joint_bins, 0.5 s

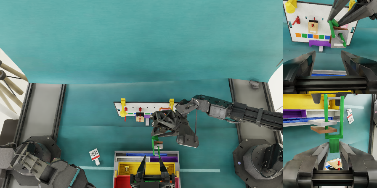R joints -24 -1 22 44 51 -142, 75 -38 205, -31 58 -76, 3 80 60, 15. L joints -23 45 -23 71 106 -123, -9 -23 178, 98 -1 -19, 1 -99 11, 45. Camera -147 -4 1031, 42 3 -91, 2 -100 -2

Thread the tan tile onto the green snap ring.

112 99 157 130 138 115 0 140 108 175 124 105 113 190
